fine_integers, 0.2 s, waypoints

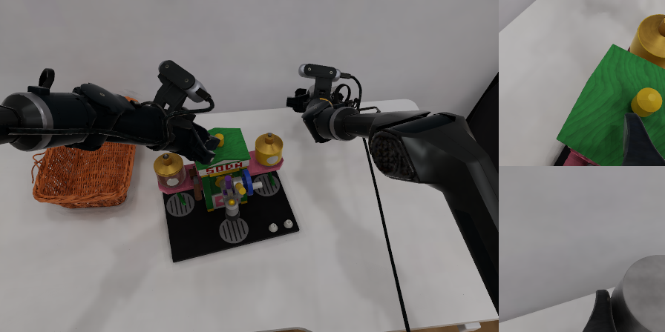R 650 -244 98, 84 -22 -49, -26 -97 0, 54. L 430 25 228, 44 -55 -71, -78 -63 0, 27. Camera 8 -5 695, 60 -7 -80, -11 -99 0
65035,-24370,9755,25843,-3354,15101,5445,42974,2460,22819,23734,-11404,9850,2663

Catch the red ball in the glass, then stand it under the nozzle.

64108,-24769,11267,26276,-4582,15175,1285,43281,3467,22894,24457,-10440,9884,2636
